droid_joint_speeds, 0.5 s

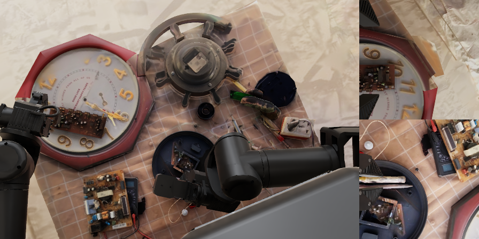R joints -9 -23 68 -109 -54 67 -41, 150 29 53, 14 21 -97, 83 -56 0, 19. L joints -13 36 -22 -89 108 13 80, 453 344 125, 14 20 -97, 82 -57 0, 108. Camera 166 37 992, 17 -7 -98, -38 -92 0

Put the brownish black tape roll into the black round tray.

[0.05, -0.35, -0.06, -0.30, -0.07, 0.01, 0.05, 0.51, 0.00, 0.00, 0.00, 0.00, 0.00, 0.00, 0.00, 0.00]
